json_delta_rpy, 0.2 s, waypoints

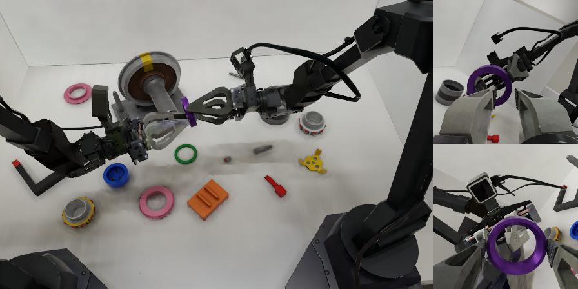R 285 -13 244, 0 100 0, 49 0 -87, 61. L 260 13 250, 21 -97 12, -85 -12 51, 24. Camera -119 -3 715, 56 -8 -83, -15 -99 -1

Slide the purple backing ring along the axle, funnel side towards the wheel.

{"right": {"rotation": {"roll": 0.0, "pitch": 0.1, "yaw": 0.0}, "grip": 0.30}, "left": {"position": {"x": 3.7, "y": -10.8, "z": 3.3}, "rotation": {"roll": -0.2, "pitch": -0.3, "yaw": -0.6}, "grip": 0.34}}
